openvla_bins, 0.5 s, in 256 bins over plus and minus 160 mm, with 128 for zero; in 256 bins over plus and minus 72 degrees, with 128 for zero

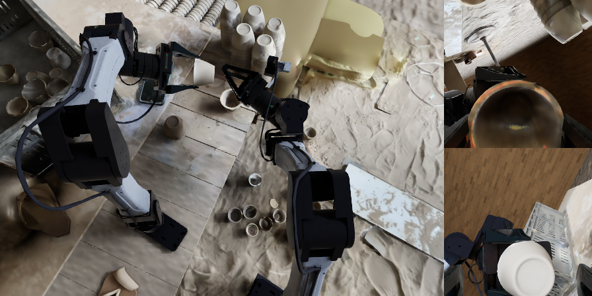R 17 -179 670, -77 -63 -1, 6 -9 99, 86. L -70 -184 682, 91 2 41, 9 -98 -15, 68. Camera 785, 0 -33 -94

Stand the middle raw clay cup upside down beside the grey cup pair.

127 128 129 128 128 128 223 128 128 128 128 127 128 167
